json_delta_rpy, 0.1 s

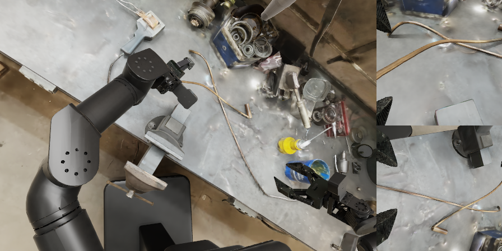R 230 -346 209, 46 34 -82, 59 -81 0, 69. L 597 -19 95, 25 -50 -83, -58 61 -54, 95. Camera 311 219 905, 12 -31 -94, -4 -95 30

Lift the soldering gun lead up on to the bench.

{"right": {"grip": 0.74}, "left": {"position": {"x": -4.1, "y": 12.6, "z": 15.3}, "rotation": {"roll": -1.5, "pitch": 2.0, "yaw": 5.2}}}
